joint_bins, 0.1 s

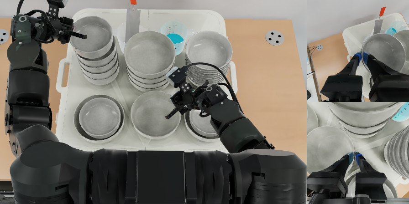R joints 27 15 -40 51 20 22 -28, 348 -50 46, 39 43 -81, 70 -71 -4, 4. L joints -50 -26 15 45 -31 -28 51, 480 238 215, 61 -24 -76, -34 -94 2, 4. Camera -95 11 981, 42 0 -91, 1 -100 1

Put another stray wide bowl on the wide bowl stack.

124 133 131 148 134 127 116 0 129 129 129 124 130 127 123 0
